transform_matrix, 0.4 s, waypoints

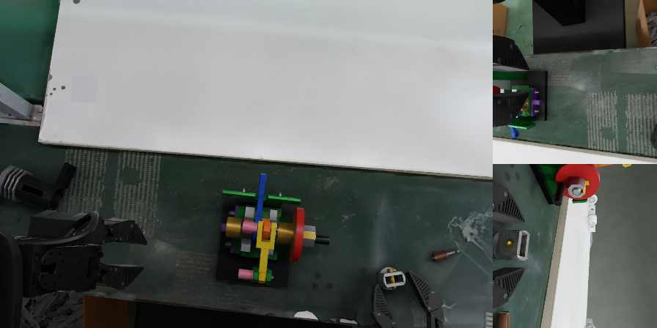R 181 -256 4, 88 44 -16, 45 -90 0, 58. L 191 162 231, 0 -27 -96, 100 -2 0, 28. Camera 203 9 893, 18 2 -98, 9 -100 0
right matrix: 0.144 0.445 0.884 0.181 0.067 -0.896 0.440 -0.256 0.987 -0.004 -0.159 0.004; gripper: 0.058
left matrix: 0.018 1.000 -0.004 0.191 0.963 -0.018 -0.270 0.162 -0.270 0.001 -0.963 0.231; gripper: 0.028

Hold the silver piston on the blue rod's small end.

right matrix: 0.144 0.445 0.884 0.183 0.066 -0.895 0.440 -0.256 0.987 -0.004 -0.158 0.004; gripper: 0.000
left gripper: 0.029
